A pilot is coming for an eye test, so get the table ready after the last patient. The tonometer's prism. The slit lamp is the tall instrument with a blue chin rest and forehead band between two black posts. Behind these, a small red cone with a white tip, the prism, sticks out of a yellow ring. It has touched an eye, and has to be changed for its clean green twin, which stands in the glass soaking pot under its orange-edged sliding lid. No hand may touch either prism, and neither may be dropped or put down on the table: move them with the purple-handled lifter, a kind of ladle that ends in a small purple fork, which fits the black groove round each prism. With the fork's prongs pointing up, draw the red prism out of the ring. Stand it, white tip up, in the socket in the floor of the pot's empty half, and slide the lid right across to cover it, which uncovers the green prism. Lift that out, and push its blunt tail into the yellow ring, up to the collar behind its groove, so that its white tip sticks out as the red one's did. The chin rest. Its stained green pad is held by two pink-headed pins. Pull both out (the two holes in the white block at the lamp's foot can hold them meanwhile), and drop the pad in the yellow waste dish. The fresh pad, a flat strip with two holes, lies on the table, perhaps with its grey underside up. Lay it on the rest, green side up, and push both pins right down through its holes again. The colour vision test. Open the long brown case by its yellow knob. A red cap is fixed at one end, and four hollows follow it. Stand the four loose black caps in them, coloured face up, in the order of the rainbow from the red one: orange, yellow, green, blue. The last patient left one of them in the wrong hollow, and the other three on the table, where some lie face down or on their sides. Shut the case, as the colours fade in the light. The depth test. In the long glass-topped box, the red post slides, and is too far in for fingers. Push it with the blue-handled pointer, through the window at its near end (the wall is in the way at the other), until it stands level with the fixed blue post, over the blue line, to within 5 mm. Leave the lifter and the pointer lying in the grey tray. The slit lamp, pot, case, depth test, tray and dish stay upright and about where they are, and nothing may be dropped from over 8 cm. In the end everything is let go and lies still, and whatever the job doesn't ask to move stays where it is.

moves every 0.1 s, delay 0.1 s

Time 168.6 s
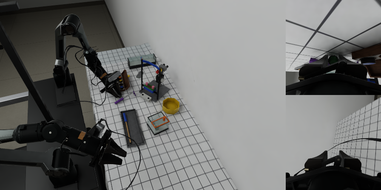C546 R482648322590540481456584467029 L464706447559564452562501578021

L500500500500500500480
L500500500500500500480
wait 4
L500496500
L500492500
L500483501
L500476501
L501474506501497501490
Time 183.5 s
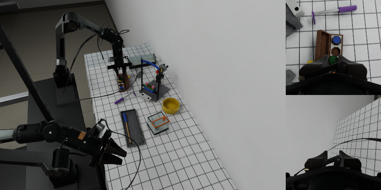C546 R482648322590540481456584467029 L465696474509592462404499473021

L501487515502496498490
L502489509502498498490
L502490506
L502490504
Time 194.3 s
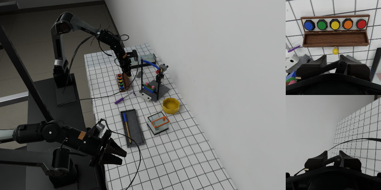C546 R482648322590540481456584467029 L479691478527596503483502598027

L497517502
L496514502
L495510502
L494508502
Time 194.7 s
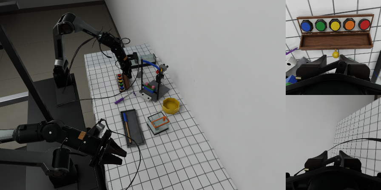C546 R482648322590540481456584467029 L479695478527596503483502599027

L494508502
L494508502
L494507502
L495506502
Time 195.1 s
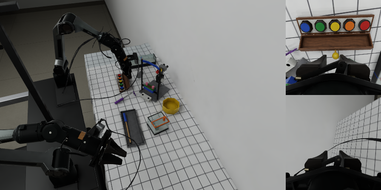C546 R482648322590540481456584467029 L479695478527596503483501598027

L497504501
L498502500
hold
hold
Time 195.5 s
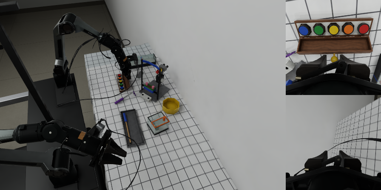C546 R482648322590540481456584467029 L478697479525597503482501598027

hold
hold
L501499500500500500473
L501499500500500500473
L500499500500500500486
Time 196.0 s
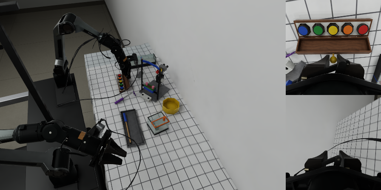C546 R482648322590540481456584467029 L478697479525597503482501598014

L500499500500500500487
L500499500500500500487
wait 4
L498498499
L496497497
L491494497
L486491496
L481491495
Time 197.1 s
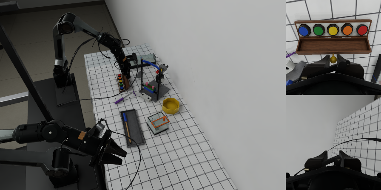C546 R482648322590540481456584467029 L477696479525597503482501598014

L478493495
L476496494
L475499494
L475504494
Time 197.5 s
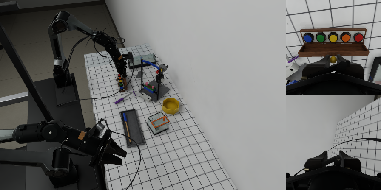C546 R482648322590540481456584467029 L471693478526597504482501598014

L476507494
L477511494
L478514494
L480517495
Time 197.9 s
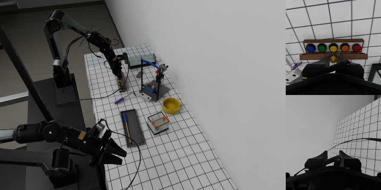C546 R482648322590540481456584467029 L464694476526597504482501598014

L483518495
L488517496
L492515497
L494514498
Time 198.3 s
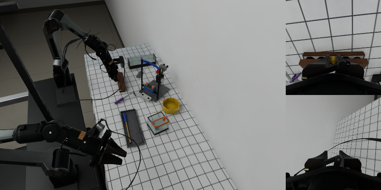C546 R482648322590540481456584467029 L458699475525597504482501598014

L494514498
L495513499
L495511500
L495508502
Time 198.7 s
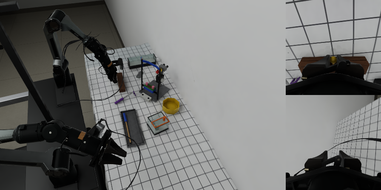C546 R482648322590540481456584467029 L457703475526597504482501598014

L494505503
L492505505
L490505507
L489504509
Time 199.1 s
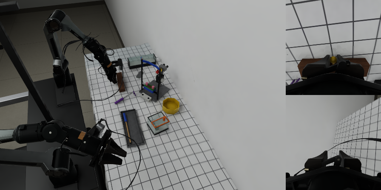C546 R482648322590540481456584467029 L456703475527596504483501598014

L487504509
L488504507
L489504505
L491504503
